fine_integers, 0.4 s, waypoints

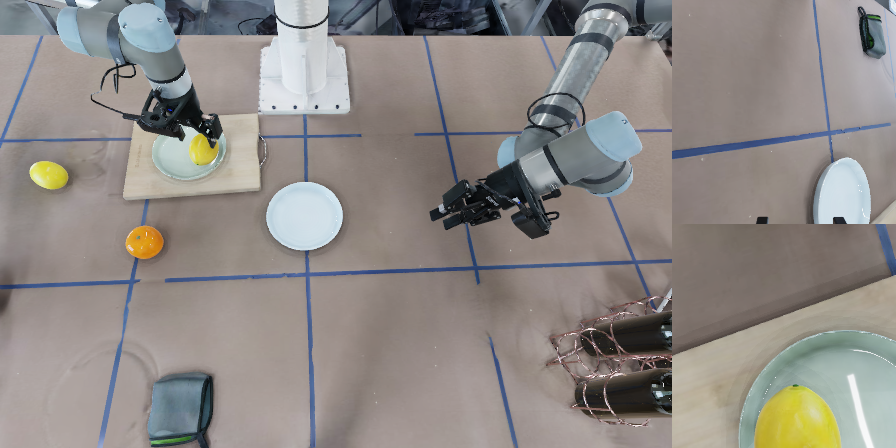R 278 -263 86, 1 0 -100, -29 -96 0, 75. L 551 267 169, 8 -67 -73, -9 -74 67, 46. Camera 853 4 825, -42 7 -91, 6 100 5
27840,-26253,8583,31052,-4596,119,7508,55058,26703,16912,23979,-702,1375,4558

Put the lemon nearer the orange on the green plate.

28841,-32159,13719,29841,-9734,107,8757,55059,26705,16910,23976,-704,1376,4580
